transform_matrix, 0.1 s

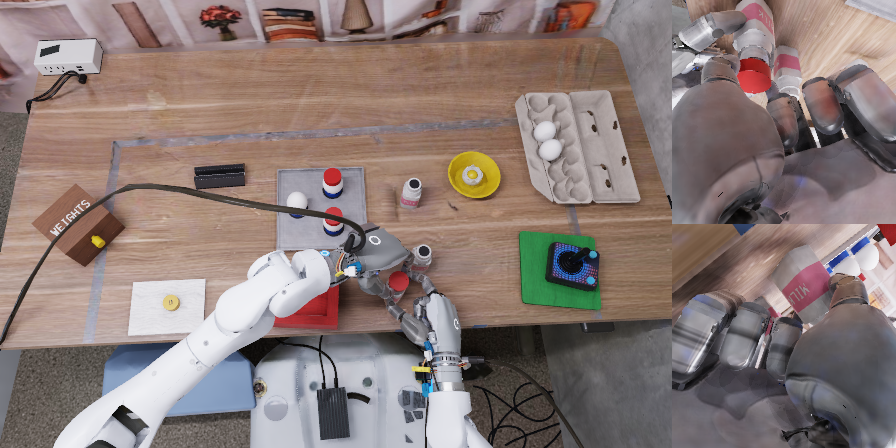R 355 -110 42, 61 65 -46, -73 68 0, 34, tips -51 -141 232, -49 -187 233, -19 -137 131, 1 -142 128, 18 -151 119. L 357 -104 99, -10 -14 -99, 84 -54 -1, 34, tips -80 143 222, -81 189 223, -42 139 132, -21 145 131, -2 149 119. Camera 102 24 1036, 37 -2 -93, -6 -100 0
right matrix: -0.314 -0.731 0.606 0.355 -0.340 0.682 0.647 -0.110 -0.886 -0.003 -0.463 0.042; gripper: 0.034; thumb: -0.051 -0.141 0.232; index: -0.049 -0.187 0.233; middle: -0.019 -0.137 0.131; ring: 0.001 -0.142 0.128; little: 0.018 -0.151 0.119
left matrix: 0.536 0.839 -0.096 0.357 0.828 -0.544 -0.137 -0.104 -0.167 -0.006 -0.986 0.099; gripper: 0.034; thumb: -0.080 0.143 0.222; index: -0.081 0.189 0.223; middle: -0.042 0.139 0.132; ring: -0.021 0.145 0.131; little: -0.002 0.149 0.119

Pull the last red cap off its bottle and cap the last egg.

right matrix: -0.317 -0.731 0.604 0.354 -0.340 0.683 0.647 -0.110 -0.885 0.000 -0.465 0.040; gripper: 0.020
left matrix: 0.535 0.839 -0.095 0.357 0.827 -0.544 -0.140 -0.104 -0.169 -0.003 -0.986 0.100; gripper: 0.022
